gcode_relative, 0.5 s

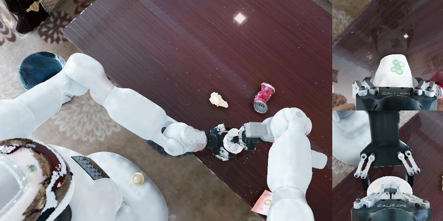R 480 -202 549, -26 27 -93, 72 70 1, 0. L 485 -212 533, 55 -49 -67, 67 75 0, 81. Camera 177 -161 1765, 18 17 -97, 69 -72 0

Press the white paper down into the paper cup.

T1 G91 G1 X-5.4 Y-11.8 Z81.4 A-1.9 B-1.2 C-1.0 S62.6
T2 G91 G1 X-7.7 Y7.0 Z9.8 A0.0 B0.0 C0.0 S100.8
